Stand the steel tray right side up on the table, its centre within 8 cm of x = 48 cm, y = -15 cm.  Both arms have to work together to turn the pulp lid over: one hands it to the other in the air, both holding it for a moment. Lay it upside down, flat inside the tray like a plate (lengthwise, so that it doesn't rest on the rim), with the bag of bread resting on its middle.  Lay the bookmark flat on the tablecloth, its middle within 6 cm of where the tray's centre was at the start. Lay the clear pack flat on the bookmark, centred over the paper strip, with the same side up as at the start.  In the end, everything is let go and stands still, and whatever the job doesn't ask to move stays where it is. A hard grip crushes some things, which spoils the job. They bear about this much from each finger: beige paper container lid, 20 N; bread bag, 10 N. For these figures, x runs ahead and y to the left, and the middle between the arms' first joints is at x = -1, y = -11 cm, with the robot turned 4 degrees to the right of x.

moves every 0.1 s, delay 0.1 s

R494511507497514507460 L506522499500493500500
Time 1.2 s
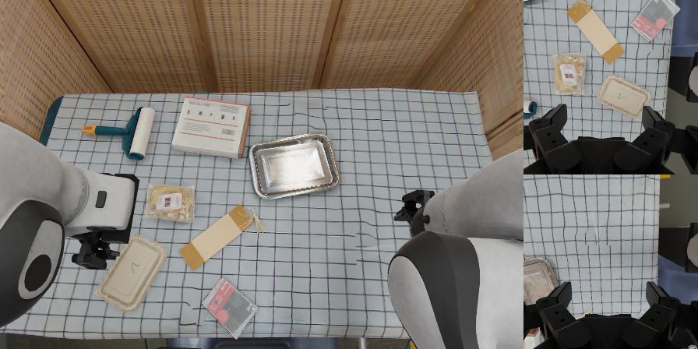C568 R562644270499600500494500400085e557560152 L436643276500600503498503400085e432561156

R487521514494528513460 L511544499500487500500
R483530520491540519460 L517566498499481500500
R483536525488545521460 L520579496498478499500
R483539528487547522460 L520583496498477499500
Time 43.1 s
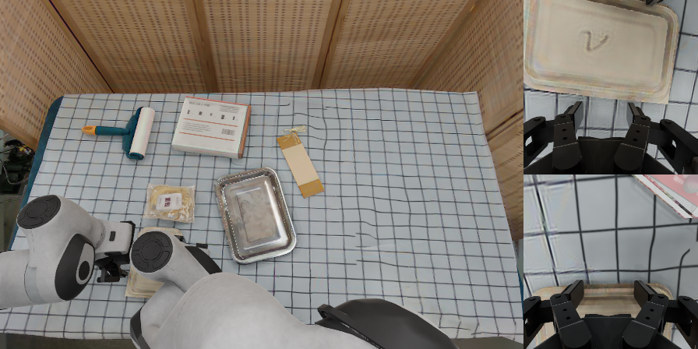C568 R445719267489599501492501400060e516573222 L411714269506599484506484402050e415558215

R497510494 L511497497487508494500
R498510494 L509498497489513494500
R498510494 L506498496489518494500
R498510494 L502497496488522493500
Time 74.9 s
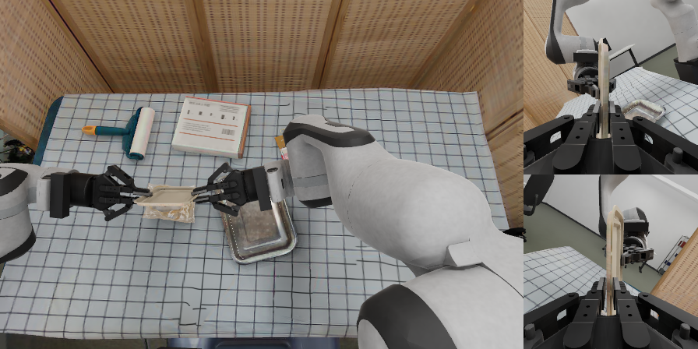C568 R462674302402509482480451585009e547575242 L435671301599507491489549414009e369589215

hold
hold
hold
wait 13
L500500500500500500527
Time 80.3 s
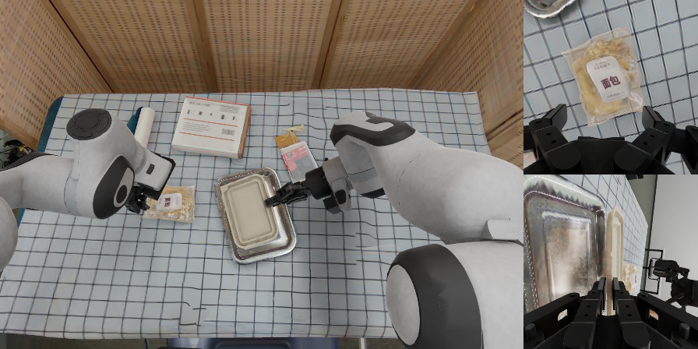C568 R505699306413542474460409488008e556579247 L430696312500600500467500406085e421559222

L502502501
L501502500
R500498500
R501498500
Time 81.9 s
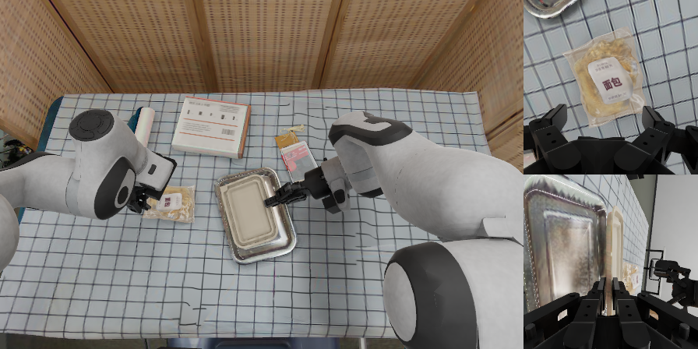C568 R504700306413542474459409488008e556579248 L431697312500600500467500405085e421559223

hold
hold
hold
hold
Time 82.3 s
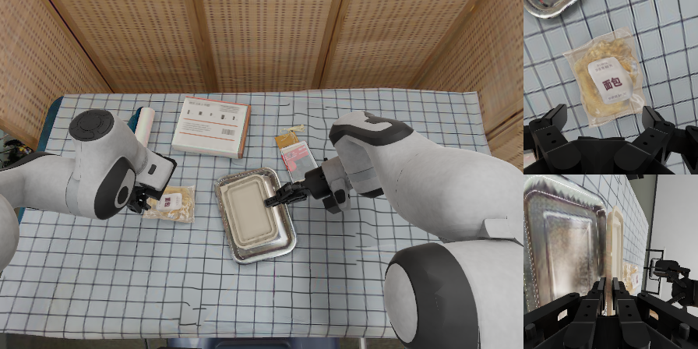C568 R504700306413542474459409488008e556579248 L431697312500600500467500405085e421559223

hold
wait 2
R502509501501502497500 L498512501500499500500
R504518502502505495500 L495525501500497500500
R505523501502507493500 L496535501499496500500
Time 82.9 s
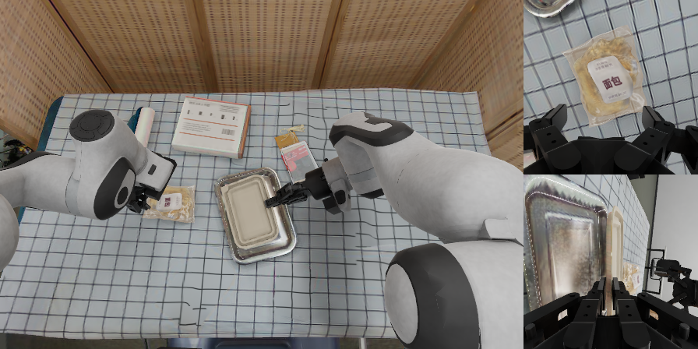C568 R505701306414544475458410489008e556579247 L430697313499600501467500406085e420560224

R503524501502508494500 L499542500499496498500
R498519501502506496500 L504540500499496498500
R495515502502504499500 L505535502499497498500
R497512504503502495520 L505528504
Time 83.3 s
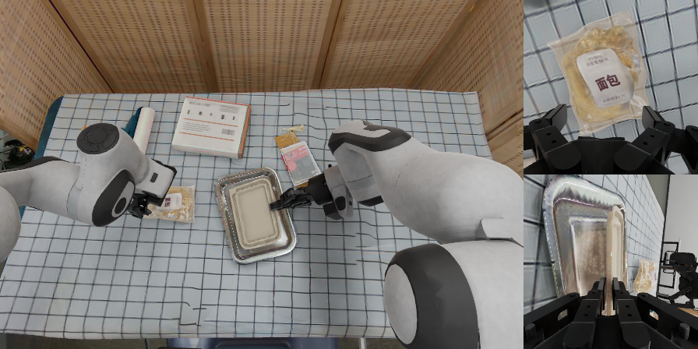C568 R508707306416550480451414491008e556579247 L428707311499600501469500405085e415564229

R500512506505501490520 L504523506
R504511506505501486516 L503520507
R507506504505500485507 L503519507
R511499502503500487500 L504518504
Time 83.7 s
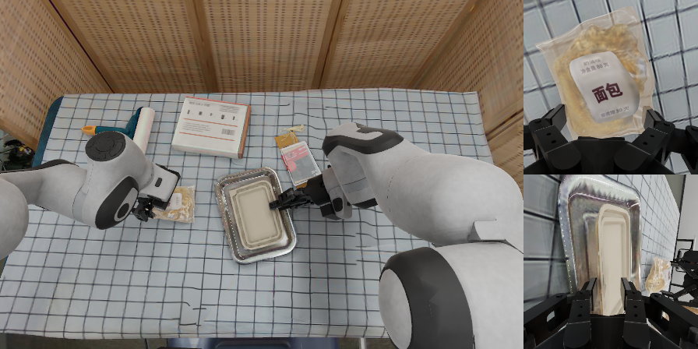C568 R509711307421559483443419489028e554578247 L429713312500600501469501405085e412567234

R515495502502500490500 L506517501
R521484503501500493500 L506513501
R525475503500500495500 L504508503
R533461505500500494540 L502505504
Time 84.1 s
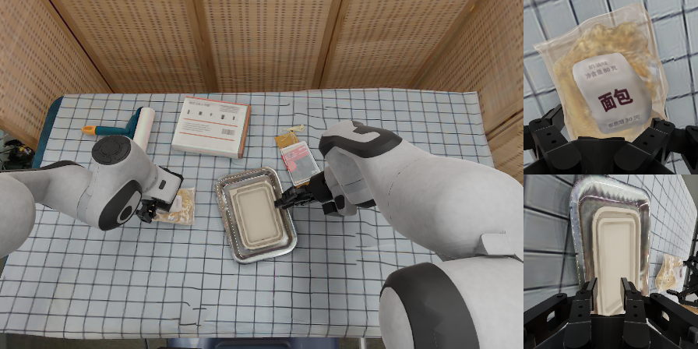C568 R514709309427567485435425486028e553574242 L430717311500600500469500405085e411569237

R537449506500500495540 L500503505
R543443507500499497540 L500503505
R548443508499499500540 L500503505
R553447510499500501536 L501503504
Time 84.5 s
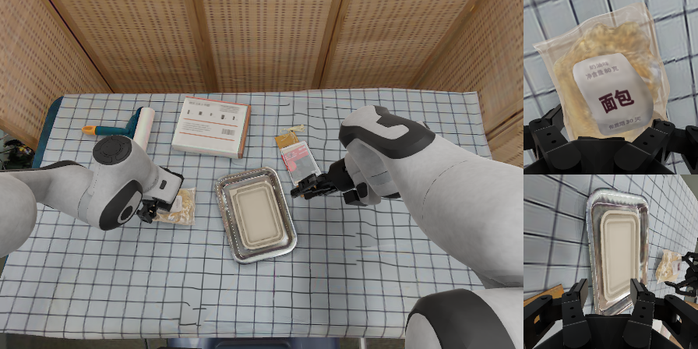C568 R527696312432572487430430485054e556568236 L430717311500600500470500405085e411570237

R555451513498500502527 L501502503
R537467510498499502518 L501501501
R518482507497498502509
R502495503497498501500
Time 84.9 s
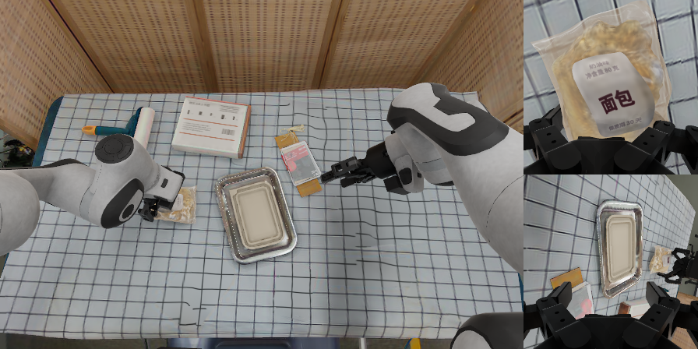C568 R543682315431572489430430485085e561564230 L431718312500600500471500404085e411570238

R494501501497498501500
R493502501497498501500
R494502502497498501500
R495503503498498501500
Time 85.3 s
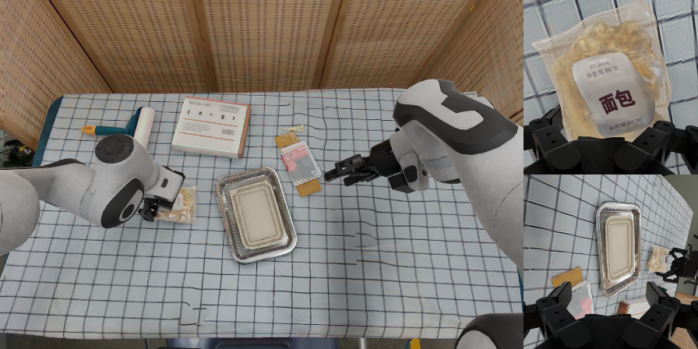C568 R543681315431571488430430486085e561564230 L431718312500600500471500404085e411570238

R498503504
R499503504
R501502502
hold
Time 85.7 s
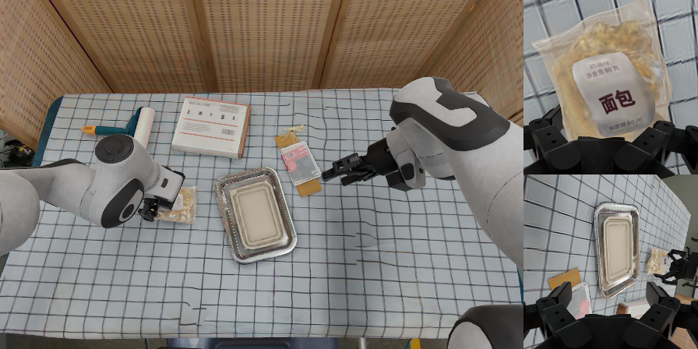C568 R542682315431571485431429486085e561565231 L431718312500600500471500404085e411570238

hold
hold
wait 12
L500500499500500500491
L500500499500500500491
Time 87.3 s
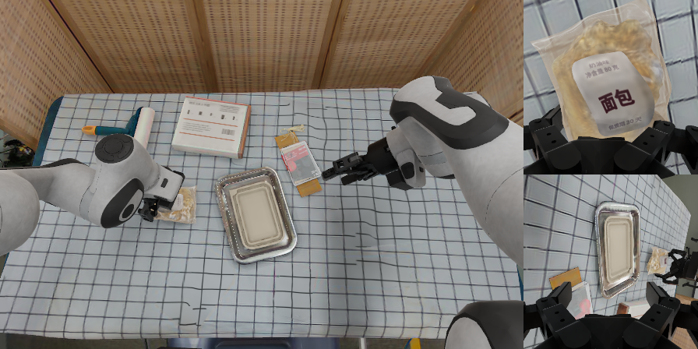C568 R542682316431570485431429486085e561566232 L431718312500600500471500404084e412570238

L500500499500500500494
L501502498
L501502499
L501502499
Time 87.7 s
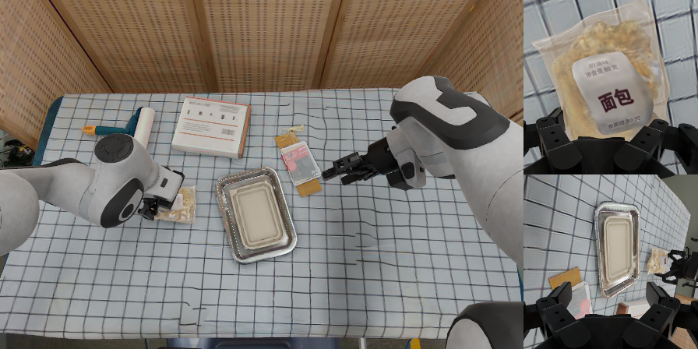C568 R542681316431570485431429486085e561566232 L430718312499600500471500404076e412570238

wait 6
L502494500
L503487500
L511472499500503499500
L518458499500506500500
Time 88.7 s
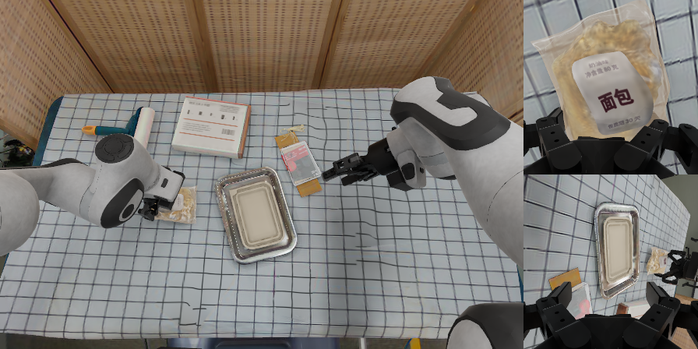C568 R542681315430570485431429486085e561565231 L431717312500600500471500404076e412569237

L533456500500515500500
L545459499501523501500
L558472497501530501500
L566483496500534501500
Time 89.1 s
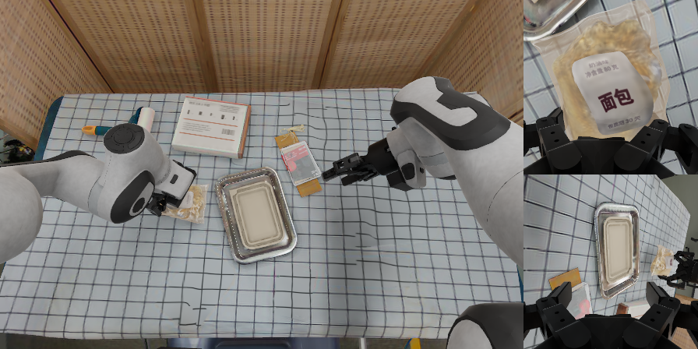C568 R542681315430570485431429486085e561565231 L442708313501600500457500410076e416566233

L569490496500536501500
L571494499500537501500
L572495502500537500500
L573497506500537499500
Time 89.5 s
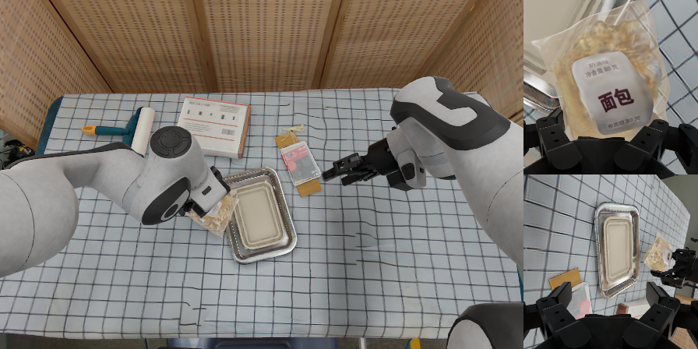C568 R542681315430570485431429486085e561565231 L463705309499600500428500430076e422565234

L575498509499537499500
L576499510499537499500e515520530
L569503510498533498500e515522532
L561507510498530498500
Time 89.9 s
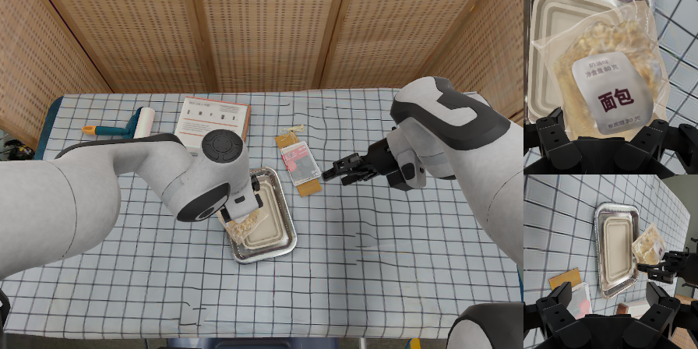C568 R542681315430570485431429486085e561565231 L484705308499600501408499461076e426568239

L539515512499520499500
L521522513499512499500
L509523513499506499500
L504520512499503499500
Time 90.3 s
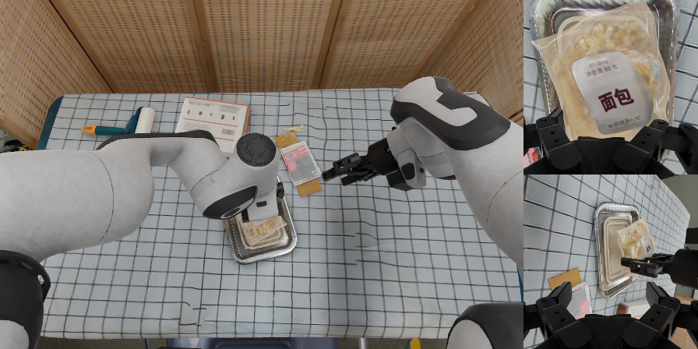C568 R542681315430570485431429486085e561565231 L496708308499600501402499480076e430572245

L505515512
L507511512
L509509512
L509509512
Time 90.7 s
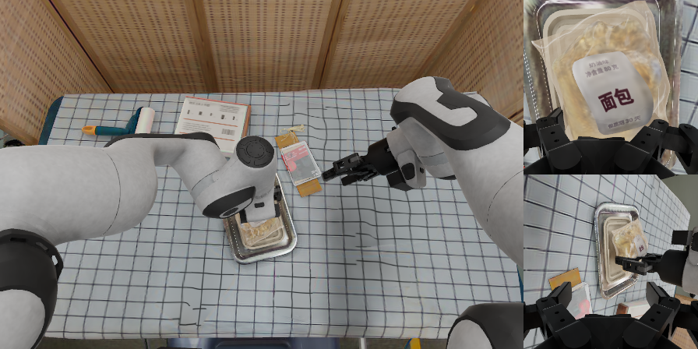C568 R542681315430570485431429486085e561565231 L495714308498600499402498481076e429576249

L509506512
L509503512501500497500
L509501512502500497500
L509499512502500497500
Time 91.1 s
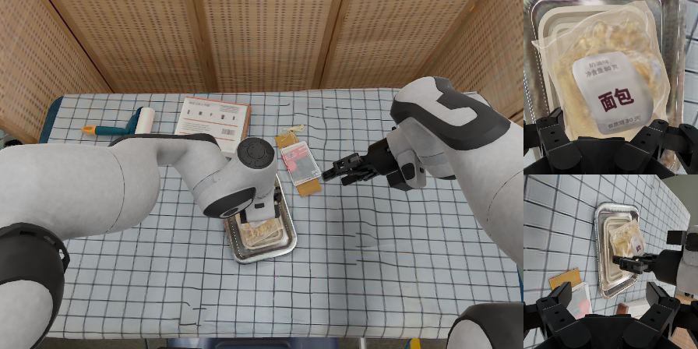C568 R542681315430570485431429486085e561565231 L495715308498600498402498482076e430577250

L509499511502500498500
L508499511
L507500509
L505501506
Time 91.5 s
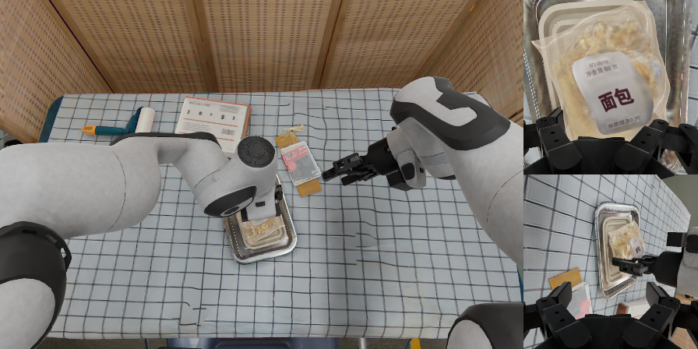C568 R542681315431570485431429486085e561565231 L496715310499600500402499482076e430577251

L503501503
hold
hold
hold
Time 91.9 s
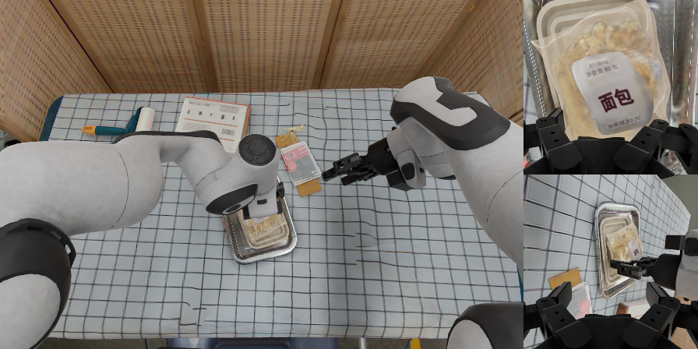C568 R542681315431570486431429486085e561565231 L497715311500600500402500482076e430578251

hold
L499500499500500500509
L499500499500500500509
L499500499500500500506
hold
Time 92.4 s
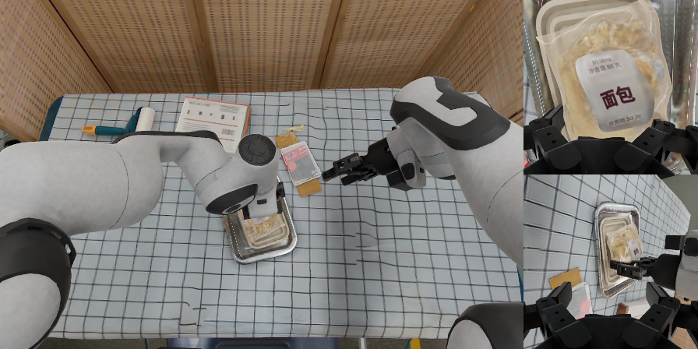C568 R542681315431570486431429486085e561565231 L497715311500600500402500482085e430578252

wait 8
L499497503
L498494507
L498481509
L498469510
L498450508
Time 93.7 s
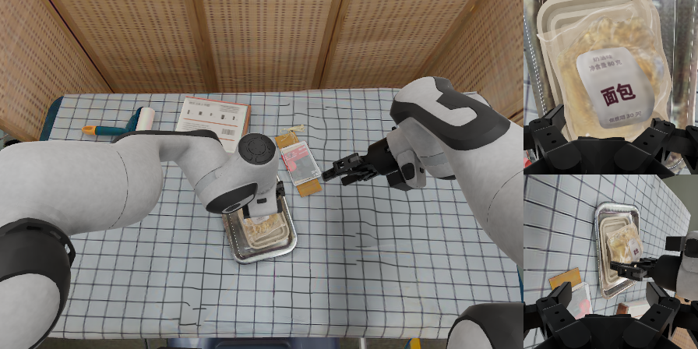C568 R542682315431570485431429486085e561565231 L497714312500600501402500482085e430577251

L496435505
L495424501
L493419498499501503500
L492440495498501503500
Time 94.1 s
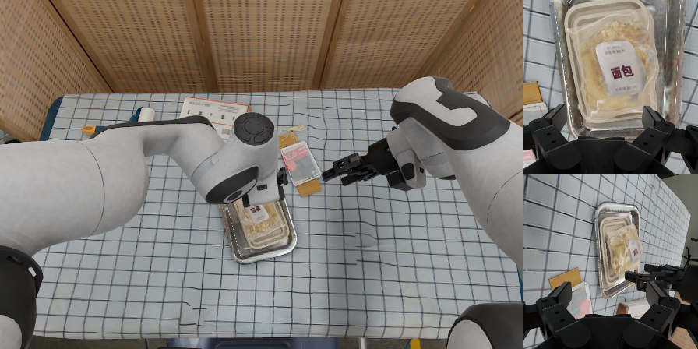C568 R542682315431570485431429486085e561565231 L499699315503600501402503481085e428572245

L492462494498501503500
L493483492497502503500
L495495490496502502500
L496498490496501501500
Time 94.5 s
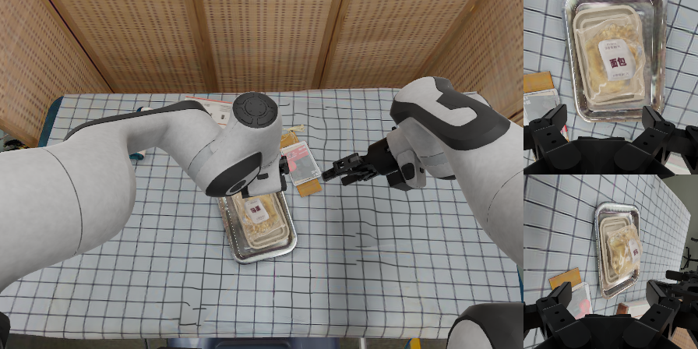C568 R542682315431570485431429486085e561565231 L497687316501600503402501481085e429566237

L497498491496501501500
L498497493
L498497496
L499497498
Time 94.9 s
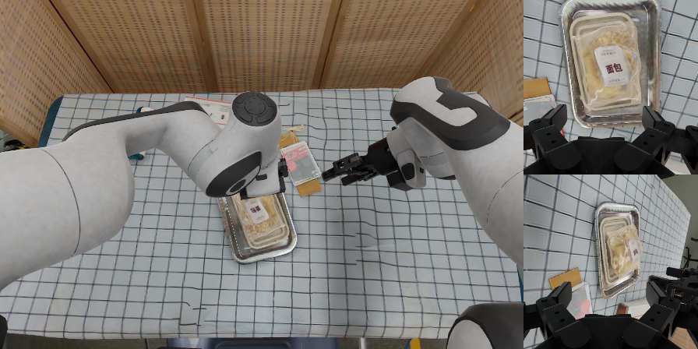C568 R542682315431570485431429486085e561565231 L497687314500600500402500481085e429566236

L499497500
L499498501
hold
hold
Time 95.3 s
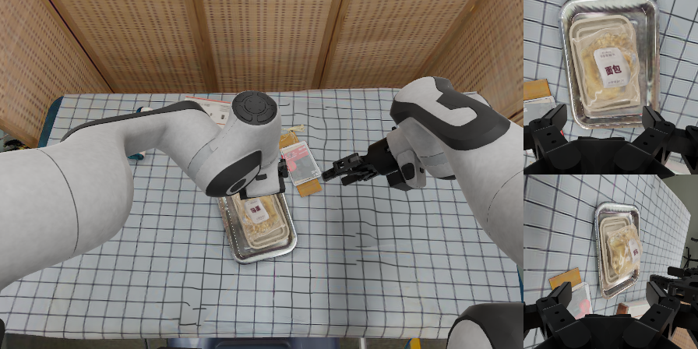C568 R542682315431570485431429486085e561565231 L497687314500600499402500482085e429565236

hold
hold
hold
hold
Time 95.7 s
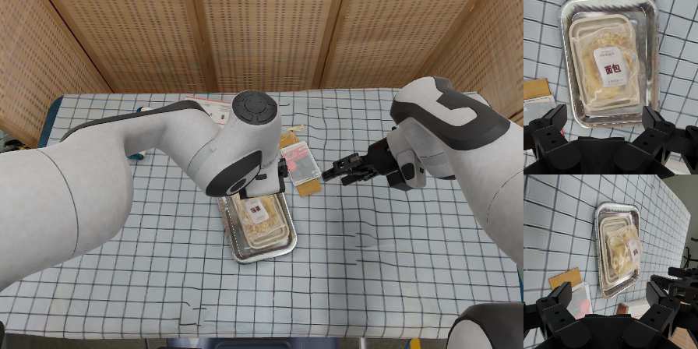C568 R542682315431570485431429486085e561565231 L496686314500600500402500482085e429565236

hold
hold
hold
hold
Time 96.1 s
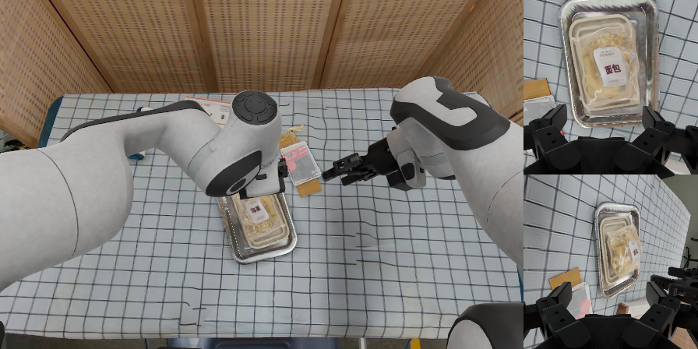C568 R542682315431570485431429486085e561565231 L496686314500600500402500482085e429565236

hold
hold
hold
hold
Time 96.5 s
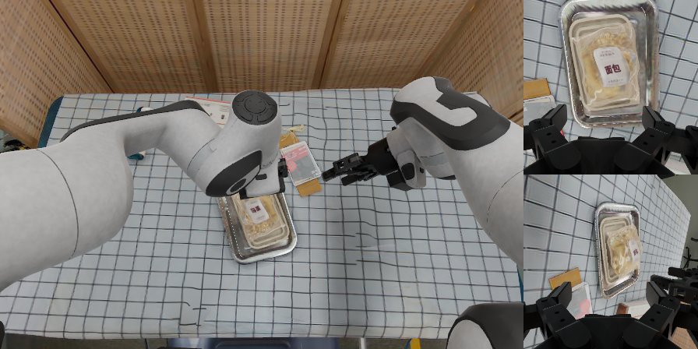C568 R542682315431570485431429486085e561565231 L496686314500600500402500482085e429565236

done
